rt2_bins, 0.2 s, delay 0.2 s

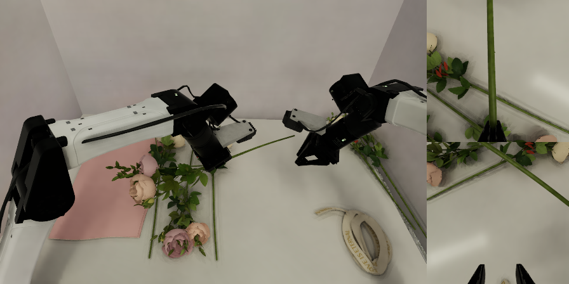R 347 -206 197, 15 55 -82, 93 -35 -6, 30. L 352 -2 172, 33 -33 -88, -88 -45 -16, 5. Camera -156 16 691, 75 0 -66, 1 -100 1

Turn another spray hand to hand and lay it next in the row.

0 134 107 123 119 126 111 169 130 123 128 119 137 143 255
